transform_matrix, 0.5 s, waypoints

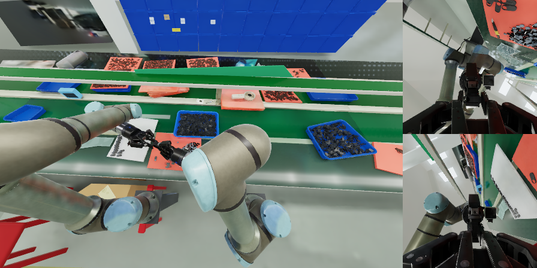R 299 231 220, 42 91 -1, -39 17 -91, 13. L 305 248 219, -42 -91 -1, 82 -38 -42, 34. Camera 95 -11 773, 44 1 -90, 2 -100 0
right matrix: 0.820 -0.386 0.422 0.299 -0.384 0.174 0.907 0.231 -0.424 -0.906 -0.006 0.220; gripper: 0.013
left matrix: -0.380 0.824 -0.420 0.305 0.183 -0.378 -0.907 0.248 -0.907 -0.421 -0.007 0.219; gripper: 0.034

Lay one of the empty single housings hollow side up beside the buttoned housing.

right matrix: 0.821 -0.381 0.425 0.299 -0.387 0.176 0.905 0.231 -0.420 -0.908 -0.003 0.221; gripper: 0.030
left matrix: -0.376 0.828 -0.417 0.305 0.193 -0.370 -0.909 0.248 -0.906 -0.422 -0.021 0.219; gripper: 0.000
